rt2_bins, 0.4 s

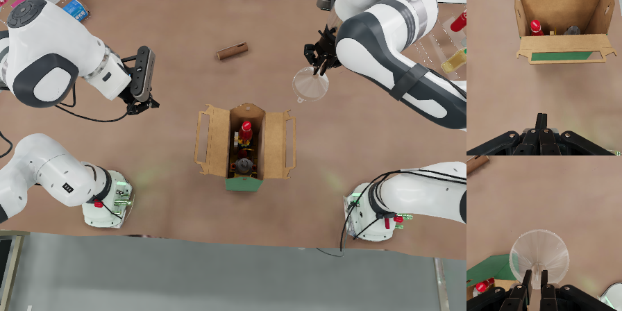R 311 -209 425, 1 1 -100, -9 -100 -1, 15. L 184 255 413, 0 -34 -94, -100 1 0, 0. Camera -145 23 1114, 26 0 -96, 5 -100 1

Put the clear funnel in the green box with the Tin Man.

0 62 187 136 128 128 111 254 128 128 128 128 128 128 254
